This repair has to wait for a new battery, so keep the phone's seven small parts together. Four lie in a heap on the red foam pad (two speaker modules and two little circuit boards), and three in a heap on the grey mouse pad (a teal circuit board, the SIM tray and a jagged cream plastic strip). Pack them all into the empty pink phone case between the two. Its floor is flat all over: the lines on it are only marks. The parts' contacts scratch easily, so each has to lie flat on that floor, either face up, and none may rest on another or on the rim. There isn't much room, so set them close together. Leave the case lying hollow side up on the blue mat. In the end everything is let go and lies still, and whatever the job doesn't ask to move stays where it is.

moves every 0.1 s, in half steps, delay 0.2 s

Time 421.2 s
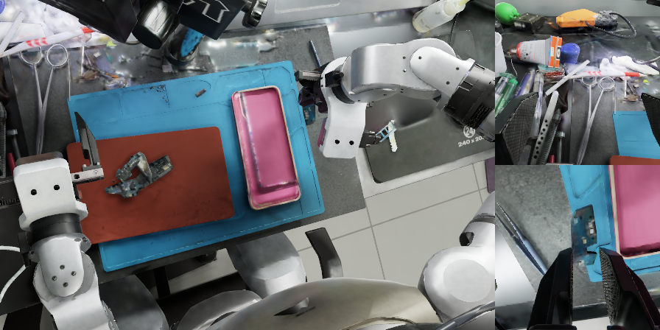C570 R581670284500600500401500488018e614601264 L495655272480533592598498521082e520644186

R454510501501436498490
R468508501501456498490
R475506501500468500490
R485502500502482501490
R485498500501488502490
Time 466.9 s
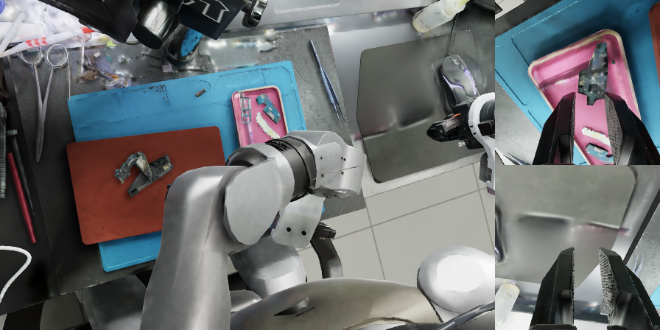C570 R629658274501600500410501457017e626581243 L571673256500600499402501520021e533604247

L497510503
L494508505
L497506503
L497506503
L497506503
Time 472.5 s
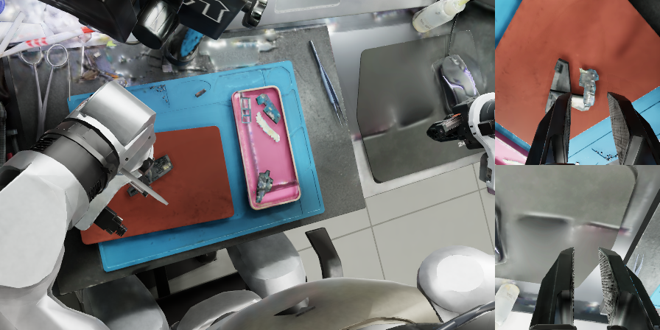C570 R629658274501600500410501457017e626581243 L520671258513599491423516561027e494597240

L504516495
L502516494
L499516496
L499516496
L499516496
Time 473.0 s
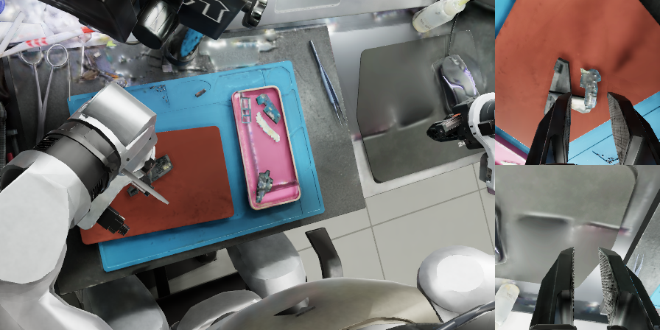C570 R629658274501600500410501457017e626581243 L520673258513599491422516561027e494599240

L500514494
L500514494
L500514494
L499514496
L500514494
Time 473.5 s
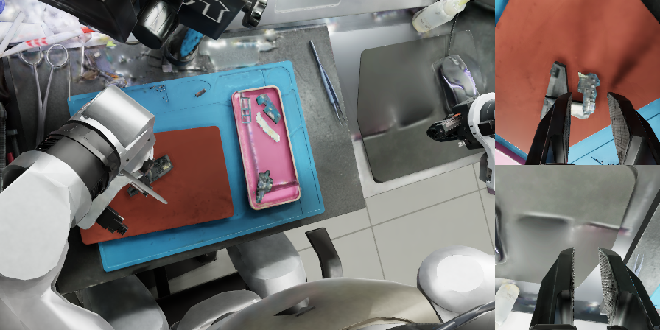C570 R629658274501600500410501457017e626581243 L520675258513599491422516561027e494600241

L500514494
L500516494
L500500500500500500500
hold
hold
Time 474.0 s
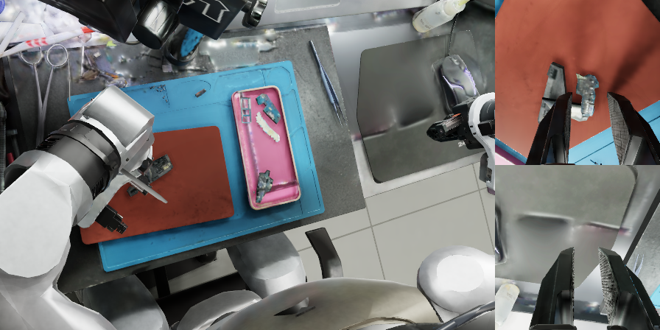C570 R629658274501600500410501457017e626581243 L520675258514599491422517561026e494600241

hold
L501502498
L501504498
L501504498498500499474
L501504498498500499474
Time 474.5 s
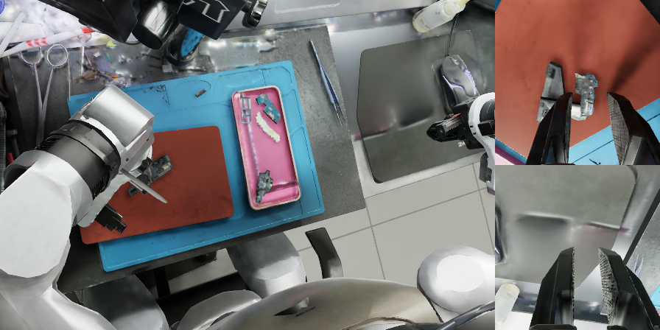C570 R629658274501600500410501457017e626581243 L520675259513599491422516561026e494600241

L501502496498500499485
L501502496498500499485
L499502496498500499485
L499494498
L499484498
L498468499
L501456502
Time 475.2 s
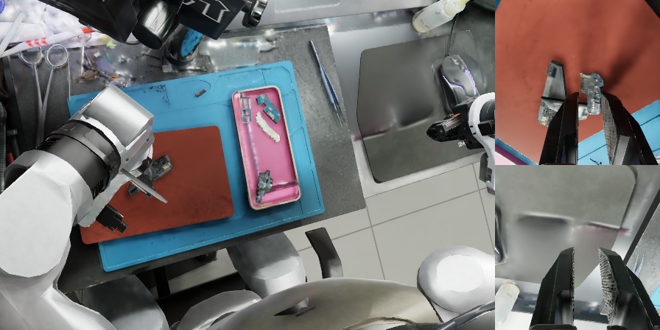C570 R629658274501600500410501457017e626581243 L520675258514599491422516561016e494600241

L503466503
L504482501
L503492503
L500492506
L500492506
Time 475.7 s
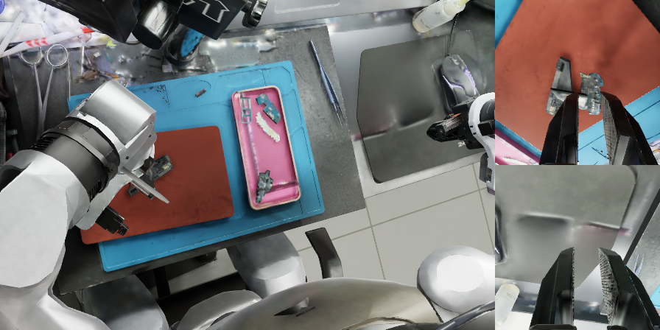C570 R629658274501600500410501457017e626581243 L520670258514599490422517560016e494597240

L501494504
hold
hold
hold
hold
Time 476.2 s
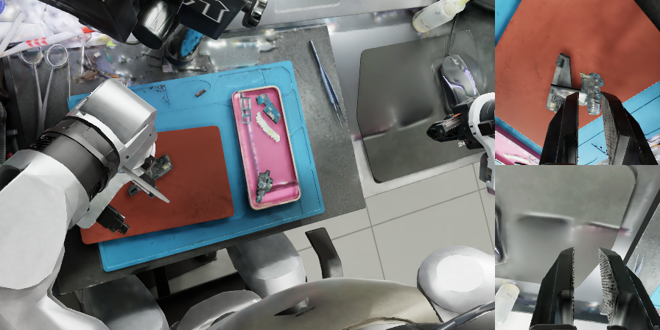C570 R629658274501600500410501457017e626581243 L520670259514599491422517560016e494596240

L502494501
L504488501499496502490
L524488505499478504490
L543490508498460508490
L577494516495434509490
L594496521495414511490
L610498524495396511490
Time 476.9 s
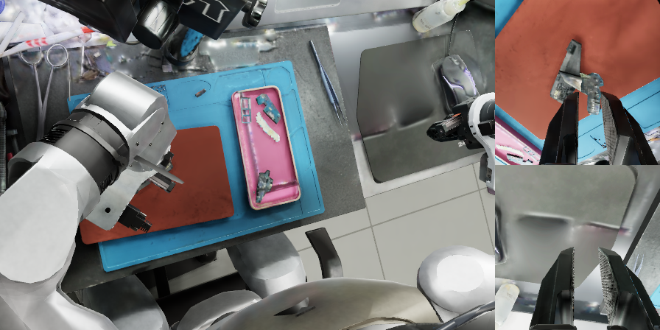C570 R629658274501600500410501457017e626581243 L526667260510599493412512545016e498597243

L611500526494384515490
L613500527496380513490
L611502528498380514490
L599510527501390511490
L588518526502400509490
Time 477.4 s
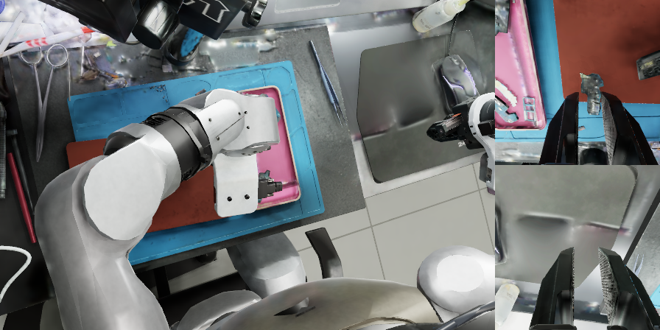C570 R629658274501600500410501457017e626581243 L552667266503600498405503470016e513601248

L559522526503422505490
L539526522503442505490
L514522515501468502490
L504520507502484501490
L495512503
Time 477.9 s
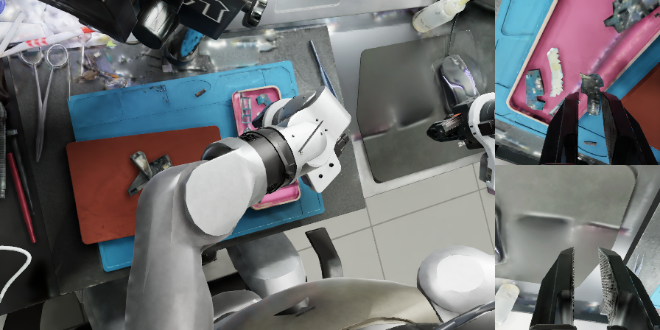C570 R629658274501600500410501457017e626581243 L567671269500600500432500427016e528607247

L498510499
L500506500
L500506500
L501506498
L501506496
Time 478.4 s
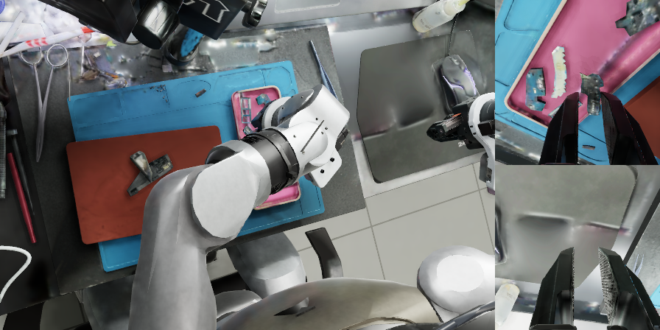C570 R629658274501600500410501457017e626581243 L566672270500600500434500425016e530608247

L501504496
hold
hold
hold
L504504499
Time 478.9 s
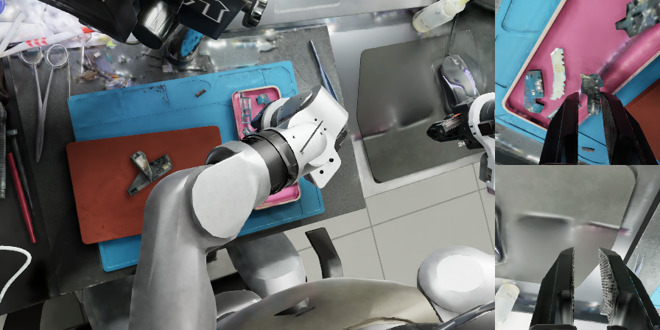C570 R629658274501600500410501457017e626581243 L566673270500600500434500425016e530609247

L511508499
L508508500
L501508502
L497510503
L499508502
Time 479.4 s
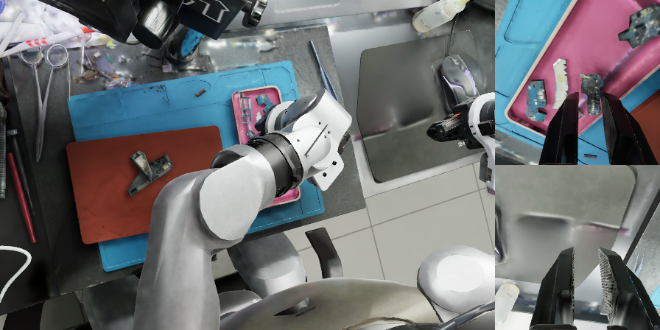C570 R629658274501600500410501457017e626581243 L567674269500600500434500425016e532610246

L499506502
L499504502
L499506502
L499506502
L498506501
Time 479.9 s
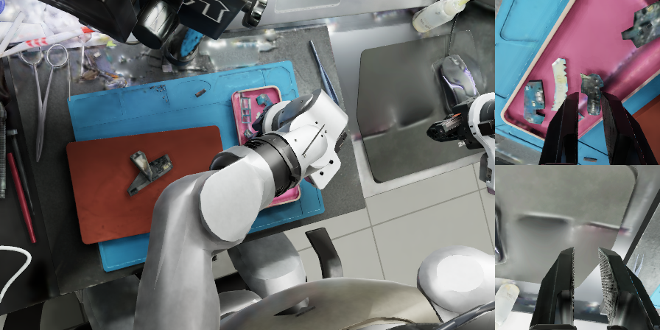C570 R629658274501600500410501457017e626581243 L567676269500600500434500425016e532610246

L498504501
hold
L500500500
hold
hold
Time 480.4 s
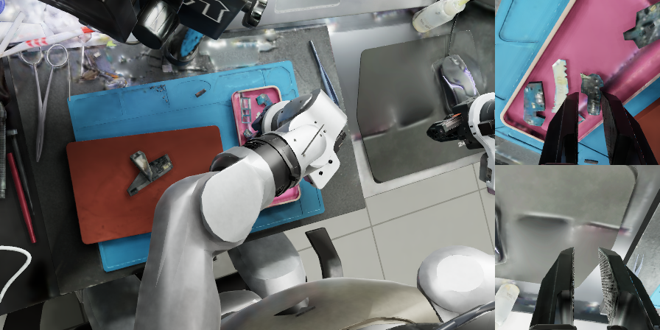C570 R629658274501600500410501457017e626581243 L567676269500600500434500425016e532611246

hold
L500500500500500500514
L500500500500500500505
hold
hold
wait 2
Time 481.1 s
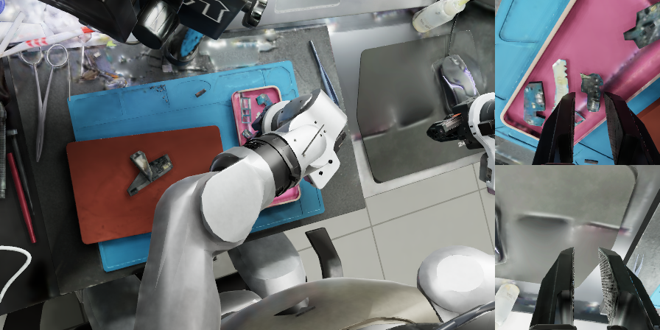C570 R629658274501600500410501457017e626581243 L567676269500600500434500425021e532610246

hold
L500482500
L500464500
L494454498
L489456495499500498500
L464468487497504497510
L445476482496508499510
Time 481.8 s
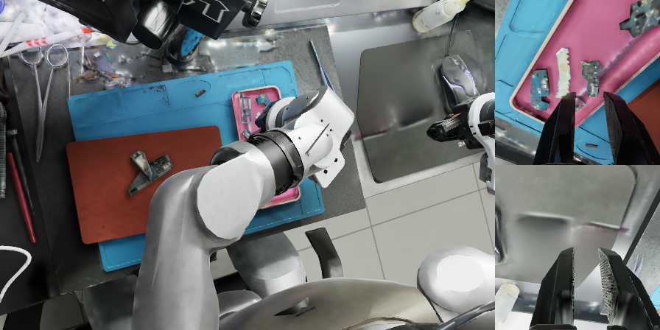C570 R629658274501600500410501457017e626581243 L566670270499600502434501425021e527607247

L417486476498512499507
L406490471499518498500
L394494469501520498500
L396496470501522498500
L405504468499522498500
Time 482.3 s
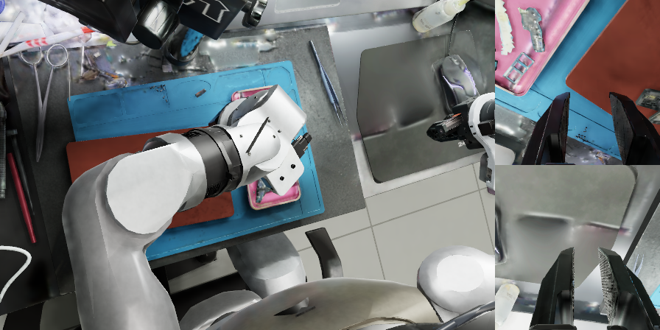C570 R629658274501600500410501457017e626581243 L545667267499600500430499428030e510602247

L412508472499518498500
L436514477499516498500
L454516485500512500500
L481514493500508500500
L492510498
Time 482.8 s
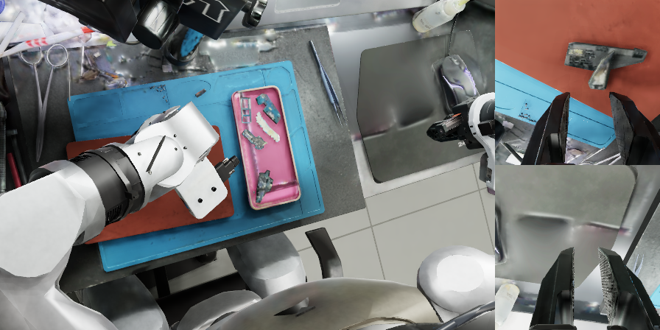C570 R629658274501600500410501457017e626581243 L527670261499600499423499437030e494599241

L499504502
hold
hold
hold
hold
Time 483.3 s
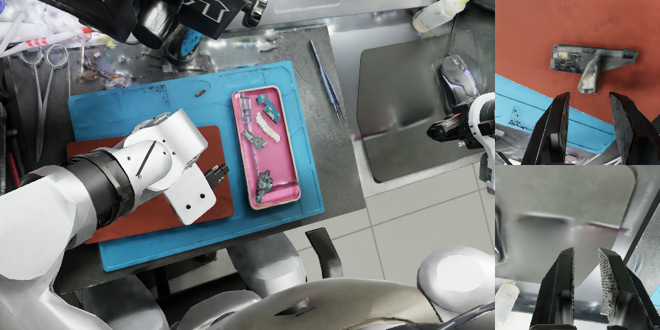C570 R629658274501600500410501457017e626581243 L526671261499600499422499438030e494600240

L502502501501502498500
L502506499
L502510499
L500510500
L500512500
L499512502
L500512500
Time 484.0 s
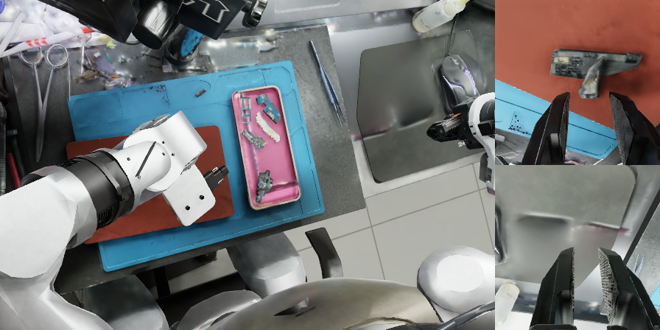C570 R629658274501600500410501457017e626581243 L527673261500600499421500439030e494601240

L498510499
L498510499
L500510500
L500508500
L500508500
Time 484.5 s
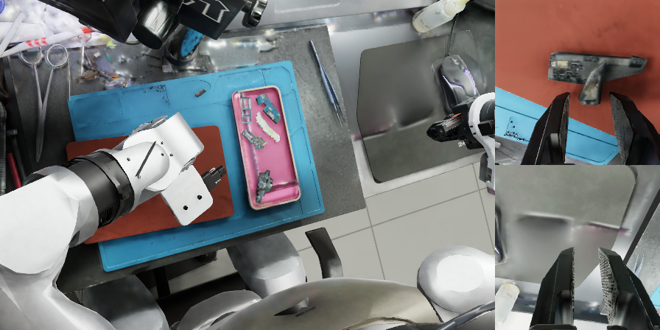C570 R629658274501600500410501457017e626581243 L527675261500600499421500439030e494602240

L498508499
L500500500
hold
L500498500
L498498499
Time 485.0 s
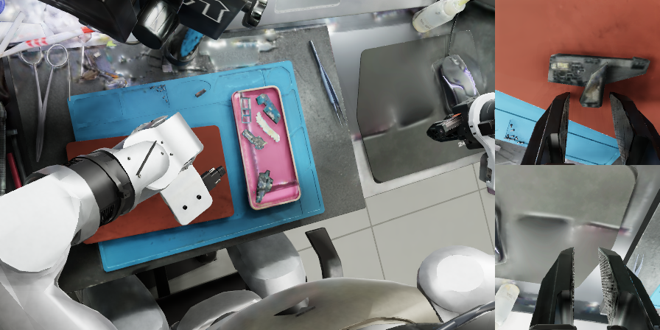C570 R629658274501600500410501457017e626581243 L527676261500600499421500439030e494603240

hold
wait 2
L498500501500500500470
L498500501500500500470
L498500499500500500483
L500500500500500500485
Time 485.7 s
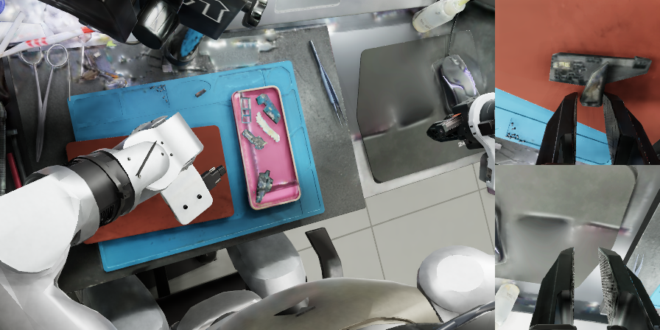C570 R629658274501600500410501457017e626581243 L527676261500600500421500439016e494602240

L500500500500500500485
L500500500500500500485
L500490500
L500482500
L502466501
L506458502
L506468500
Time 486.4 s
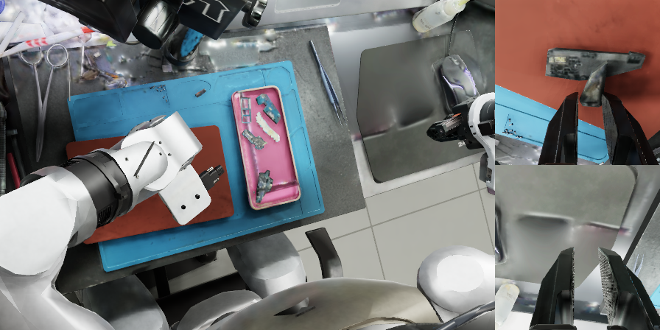C570 R629658274501600500410501457017e626581243 L526673261499600500421499439016e494601240

L504484499
L504494499
L504496501
L504496501
L503496503
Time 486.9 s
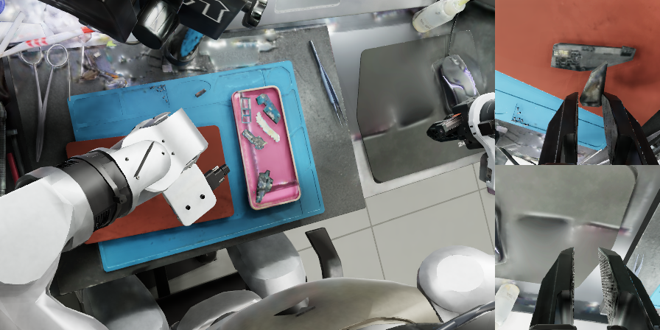C570 R629658274501600500410501457017e626581243 L526670261500600499421499439016e493599240

L501496502
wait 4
L502496501
L506490500500502500490
L531488501500514500490
L554490501500526500490
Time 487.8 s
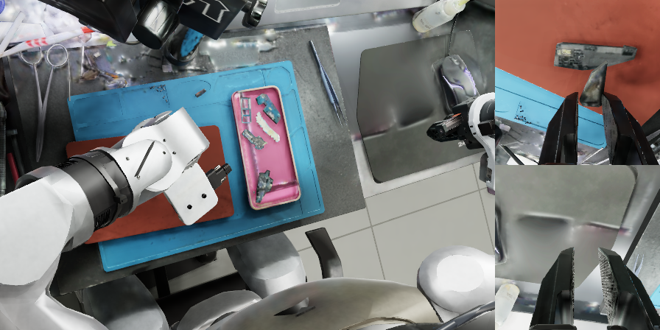C570 R629658274501600500410501457017e626581243 L527669261500600500421500439016e495599241

L585496502500542500490
L601498504500552500490
L615500506500558500490
L618500509502560501490
L609506511502556501490
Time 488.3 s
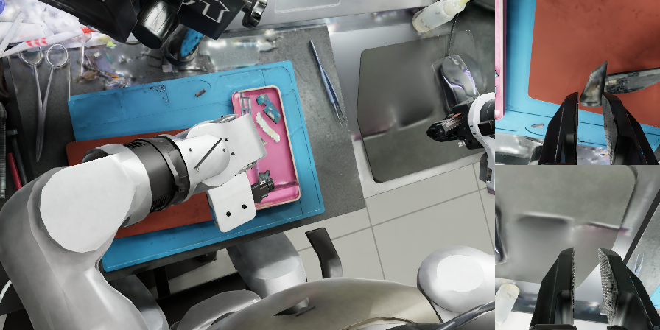C570 R629658274501600500410501457017e626581243 L546667260500600499405500467016e507600246

L600512513502552501490
L571522512502538501490
L550528513502526501490
L520528510500512500490
L505526506
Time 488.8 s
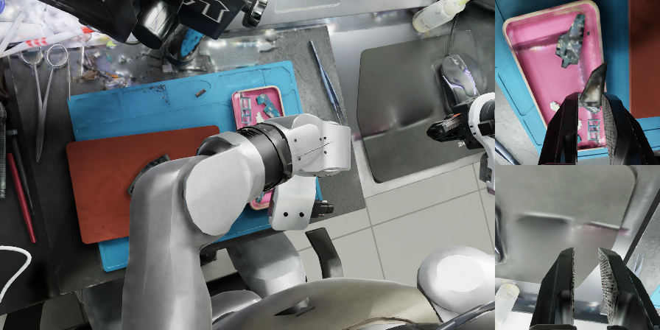C570 R629658274501600500410501457017e626581243 L567670262500600500400500503016e527603248

L493518502
L497512497
L497508495
L499508496
L499508496
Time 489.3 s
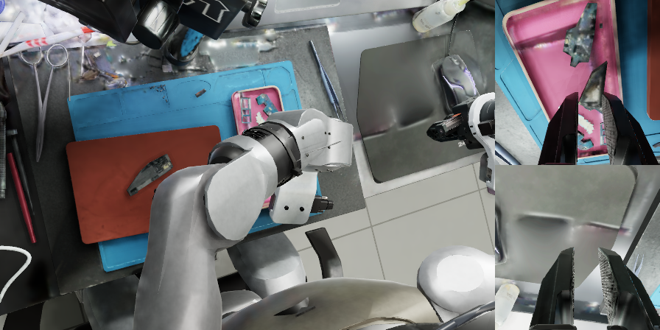C570 R629658274501600500410501457017e626581243 L568672263500600500400500505016e531606247

L499506498
hold
hold
hold
hold
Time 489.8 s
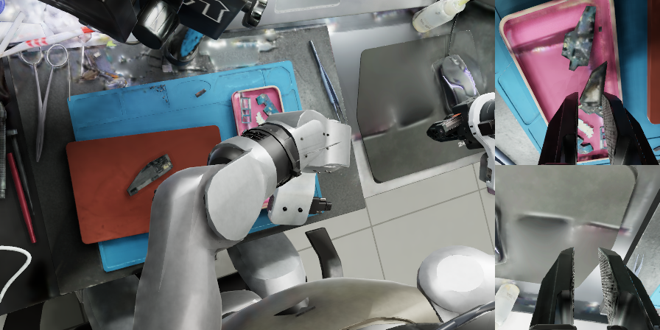C570 R629658274501600500410501457017e626581243 L568674262500600500400500505016e531606247

L497504497500502500490
L491508495500506500490
L493506496
L494508498
L498508499
L498508499
L499506502
L499506502
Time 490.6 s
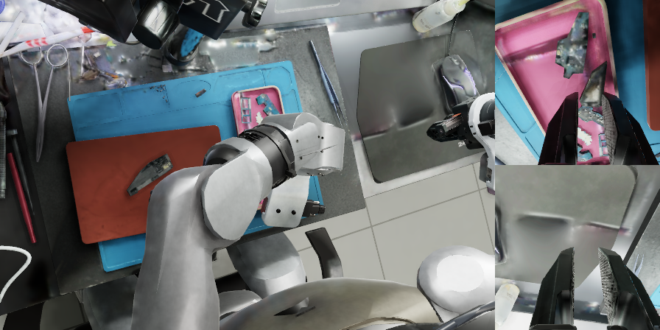C570 R629658274501600500410501457017e626581243 L567675261500600499400500508016e531607247

L500506500
L500504500
L500504500
hold
hold
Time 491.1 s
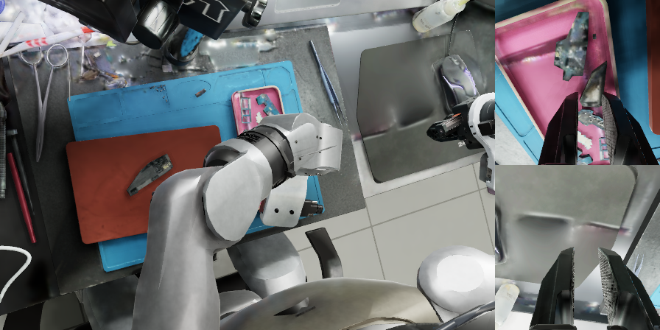C570 R629658274501600500410501457017e626581243 L567676262500600499400500508016e531608247

hold
hold
L500500500500500500514
L500500500500500500505
hold
hold
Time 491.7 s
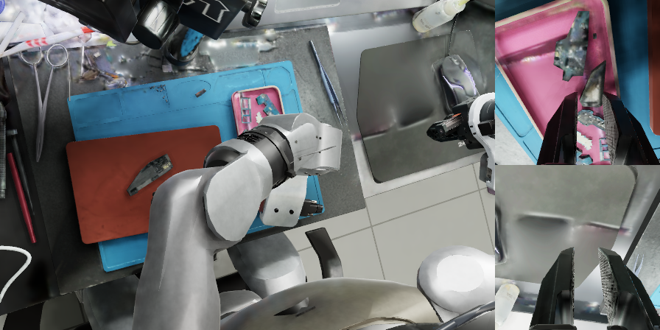C570 R629658274501600500410501457017e626581243 L567677262500600500400500508024e531608247

hold
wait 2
L500482500
L500462500
L492452498500506500500
L487452494498512499500
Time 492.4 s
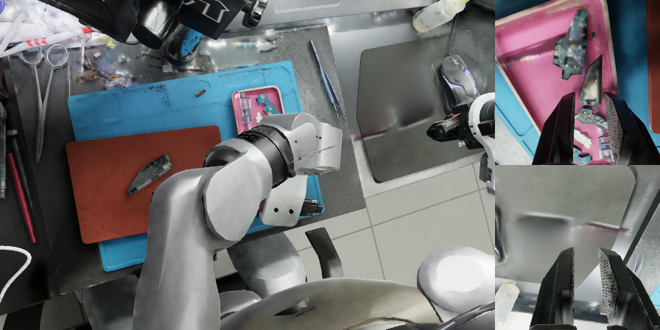C570 R629658274501600500410501457017e626581243 L566674262499600500400499508021e529606247

L453464489498534499515
L428474483498554499515
L397486481500576500509
L384494475500588500500
L378502475499590502500
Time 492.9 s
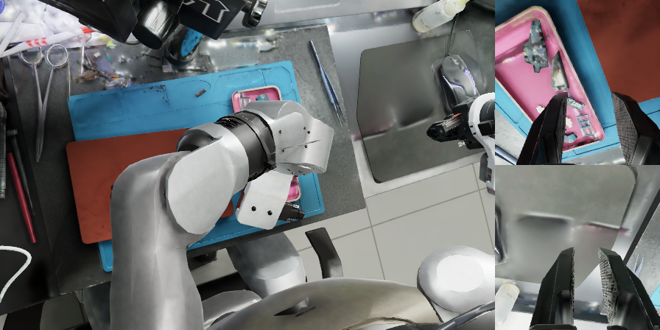C570 R629658274501600500410501457017e626581243 L554668261500600500406500533035e519599249

L382506476499588502500
L409514484501570502500
L432522491501554502500
L470522497502530501500
L484518504504514501500
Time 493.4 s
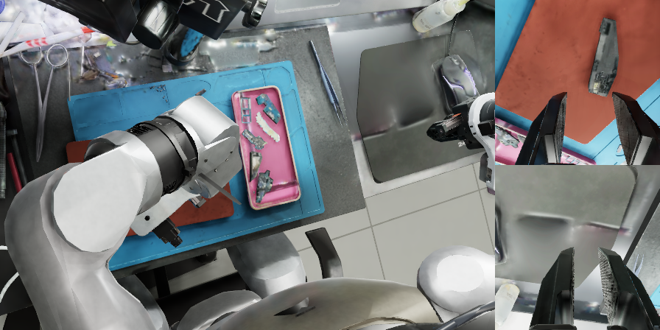C570 R629658274501600500410501457017e626581243 L532670256500600499437501578035e504597246

L497508503
L499502504
hold
hold
L497502503
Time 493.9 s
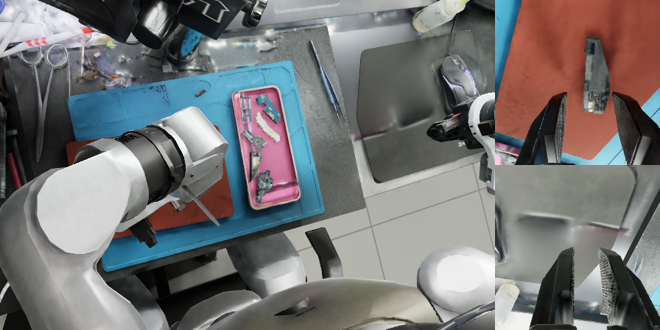C570 R629658274501600500410501457017e626581243 L530673256500600500442500581035e502598245

L494504507502502501500
L493506508
L491506508500504500500
L494510507
L496514505
L499514504
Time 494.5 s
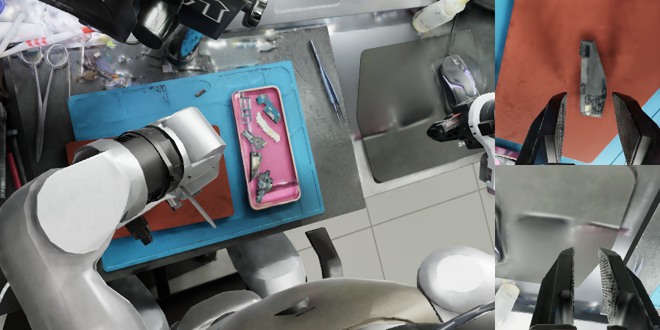C570 R629658274501600500410501457017e626581243 L529674257500600499444501583035e502599245

L499510504
L499506504
L499506502
L500500500
hold
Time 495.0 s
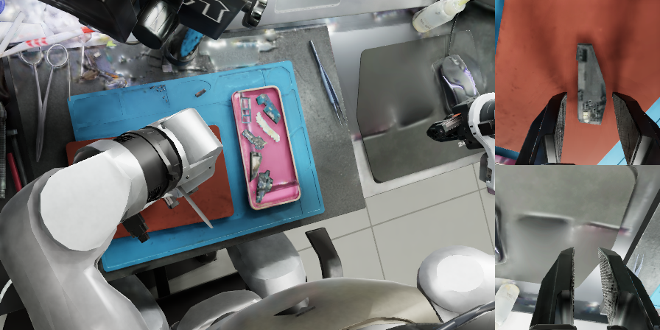C570 R629658274501600500410501457017e626581243 L529676257500600499444501583035e502600245

L501498498
L499496502
hold
L499498502
hold
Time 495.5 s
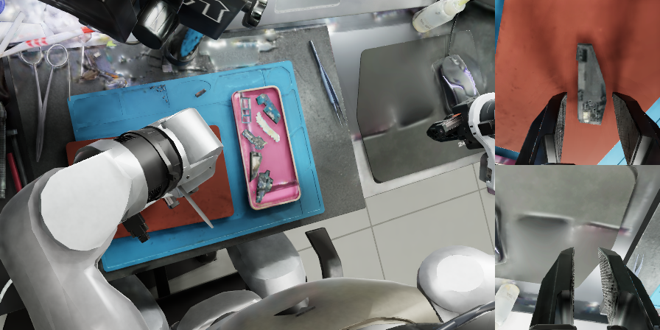C570 R629658274501600500410501457017e626581243 L529676257500600499444501583035e503600245

L499498502500500500465
L501500502500500500465
L500500500500500500479
L500500500500500500479
L500500500500500500479
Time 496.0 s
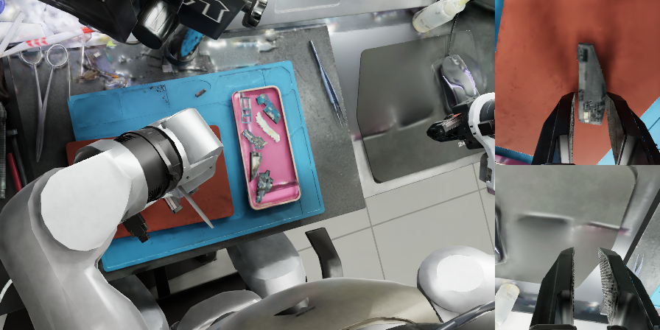C570 R629658274501600500410501457017e626581243 L529676257500600499444500583022e502599245

L499490502
L499482502
L500468500
L503458497
L503470497
L504486495
L503498497
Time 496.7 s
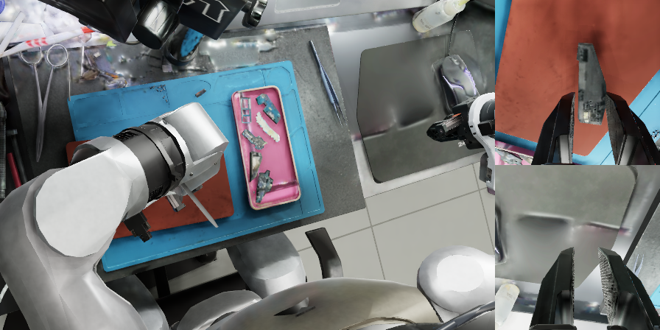C570 R629658274501600500410501457017e626581243 L529670258500600500444500583022e502597245

hold
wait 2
L504492499501498498490
L506486500500496500490
L532486503500478500490
L559488505500462500490
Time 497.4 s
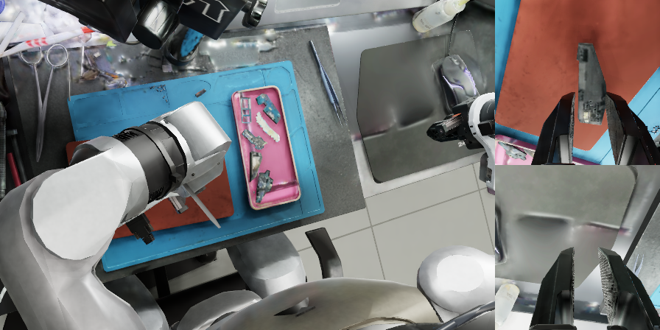C570 R629658274501600500410501457017e626581243 L530669257500600500443501582022e504596246

L596492505499438498490
L616494509501420498490
L633496509499406498490
L633498514498400499490
L627504516498404499490
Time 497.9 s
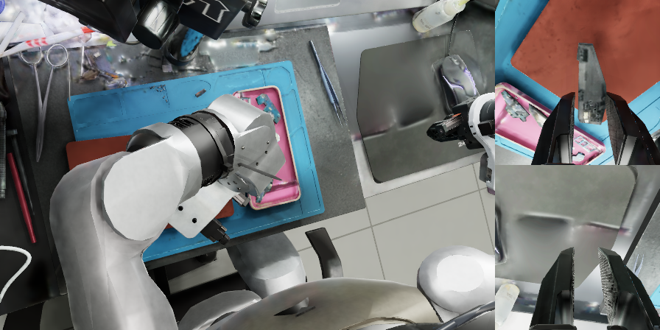C570 R629658274501600500410501457017e626581243 L550667258500600500415500553022e516598248

L619510514498410499490
L587518515501428498490
L563524514501444498490
L528524512500468500490
L510522507500484500490
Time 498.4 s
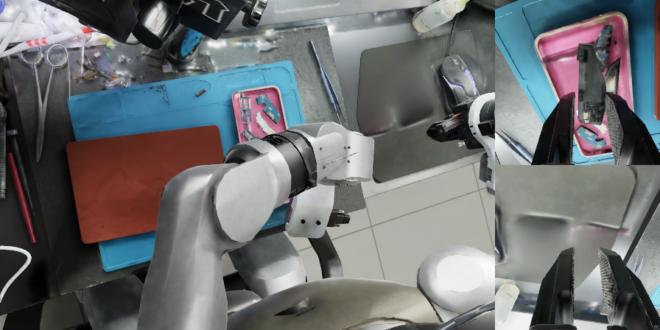C570 R629658274501600500410501457017e626581243 L574670259501600500400501499022e533604247

L498514506
L499510502
L500506500
L501506498
L501504498
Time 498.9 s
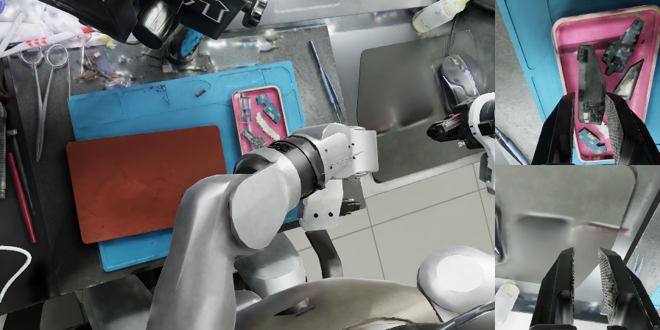C570 R629658274501600500410501457017e626581243 L575672261500600500400500492022e536607245

L501504498
hold
hold
hold
hold
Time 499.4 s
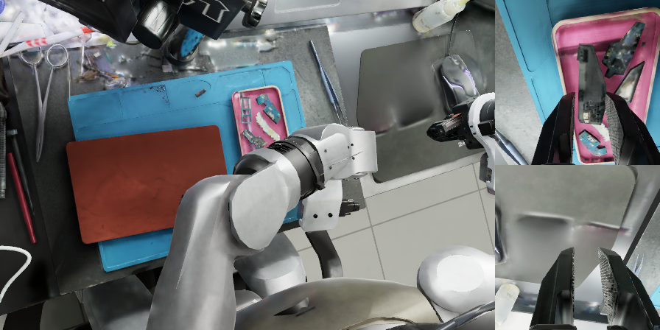C570 R629658274501600500410501457017e626581243 L575672260500600500400500492022e537607245

hold
L501504498500504500490
L500508494499506502490
L499512496499506502490
L499512498
L498512501
L499510502
L499508502
